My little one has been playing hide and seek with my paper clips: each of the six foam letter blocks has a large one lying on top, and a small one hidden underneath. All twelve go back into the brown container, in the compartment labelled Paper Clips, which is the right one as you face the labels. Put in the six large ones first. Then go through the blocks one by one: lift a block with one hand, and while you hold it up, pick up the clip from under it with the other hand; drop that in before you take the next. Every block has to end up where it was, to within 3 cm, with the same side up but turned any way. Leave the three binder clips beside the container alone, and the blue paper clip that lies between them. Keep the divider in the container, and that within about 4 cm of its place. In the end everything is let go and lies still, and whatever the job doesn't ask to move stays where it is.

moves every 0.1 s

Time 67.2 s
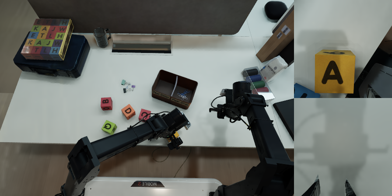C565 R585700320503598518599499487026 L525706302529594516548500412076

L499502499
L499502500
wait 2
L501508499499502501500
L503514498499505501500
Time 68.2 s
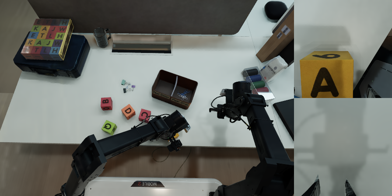C565 R585700320503598518599499487026 L526713301528595513545499410076

L504508501
L504507501
L503507501
L503506501
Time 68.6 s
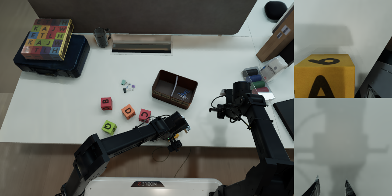C565 R585700320503598518599499487026 L527716301528595513545499410076

L503503501
L502501501
L502499500501501499463
L502498500501501499463
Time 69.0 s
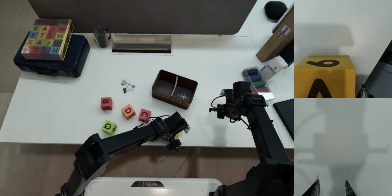C565 R585700320503598518599499487026 L527717301528595513544499410055

L502498501501501499476
L502498501501501499494
L502497501
L502497501
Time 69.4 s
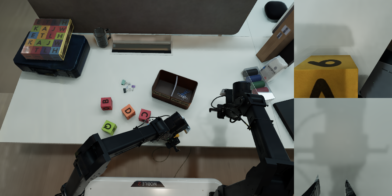C565 R585700320503598518599499487026 L527717301528595513544499410043

L502498500
L501498500500500499507
L501498500
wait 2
L500490501
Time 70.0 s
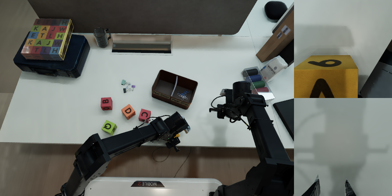C565 R585700320503598518599499487026 L527716302529595513544499410043

L500482501
L500471500500497500500
L499465500500495501500
R493502497500498500500 L493464498499494501500
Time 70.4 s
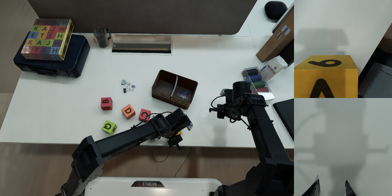C565 R585700320503598518599499487026 L528707302529594514545499411043

R485504495499495499500 L487465499499493502500
R475505492497491498500 L477472500499493502500
R470506491497489498500 L470478501499493502500
R468507489496489498500 L464489501499493502500
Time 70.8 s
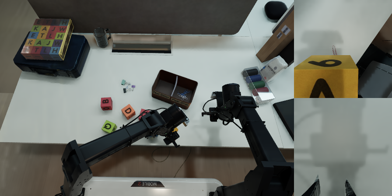C565 R576702317502599516600498499026 L520694302528595516552499415043

R469507488496489498500 L461497502500493502500
R468508488496488498500 L461502502500493501500
R469508487496488498500 L463503503501493500500
R468507488496488498500 L464504503501493500500
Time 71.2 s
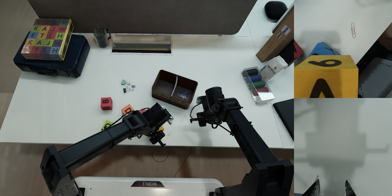C565 R563705313502599512599496515026 L505695302526595518559499419043

R469507488495489498500 L464505503500493500500
R469508487495489498500 L464505504500494500500
R469509487495489498500 L464504503500494500500
R469509488495488498500 L467504502501495500500
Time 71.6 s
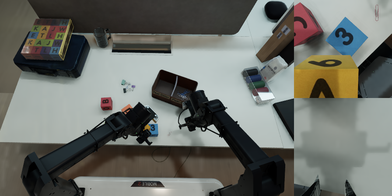C565 R551707309502600508595496530026 L491696303524595520566500425043

R469509488495488498500 L469504501501495499500
R469508488496488499500 L475504501500496499500
R469508489496489499500 L479503502500497500500
R480505493497493499500 L489503501
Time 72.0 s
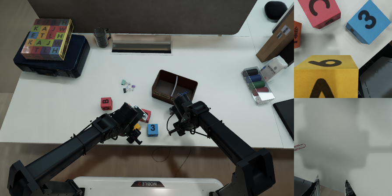C565 R541710306502600504590496543026 L482696303523595523570500428043

R483505493497494499500 L492503501
R482505492497493499500 L493502500499499500500
R481507492496493500500 L492502500
R488505494497495500500 L494502500
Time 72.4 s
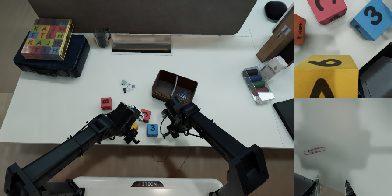C565 R534712304502600502586497550026 L479697304523595523571500429043

R491505496498497500500 L495503500
R491506496498497499500 L496502500
R491507496498497500500 L497502500
R492506497 L497502499500499500500
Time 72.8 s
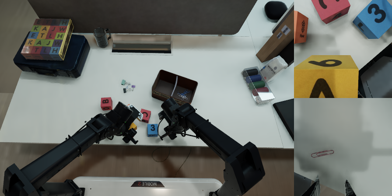C565 R531713303502600501585498553026 L477697304523595523571500429043

R492505497499498500500 L497503499
R492506496 L497502500
R493506496499498500500 L498502501
R495505498 L498502501
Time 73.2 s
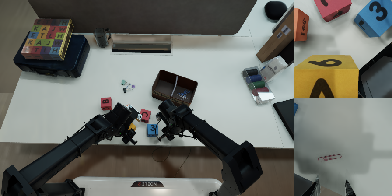C565 R528715302502600501584498555026 L477697304523594523571500430043

R497504498 L499502500
R498503498
R499503498
R499502498
R499502498
R499502498
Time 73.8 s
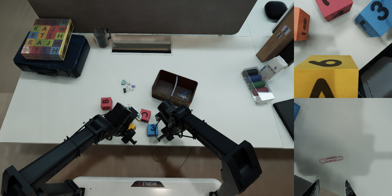C565 R528715302502600501583498555026 L476697304523594523571500430043

R499501498
hold
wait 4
R500500500500479500500
R500500500500458500500
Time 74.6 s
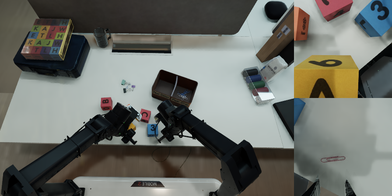C565 R528716301502600500575499566026 L476697304523595523571500430043

R500500500500444500500
R500500500500440499500
R500500500500440499500
R500500500500439500500
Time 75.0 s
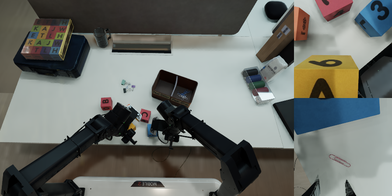C565 R528716301501600500514500599026 L476697304523595523571500430043

R501500500500439500500
R501500500500439500500
R499506502500453500500
R498512504500467500500
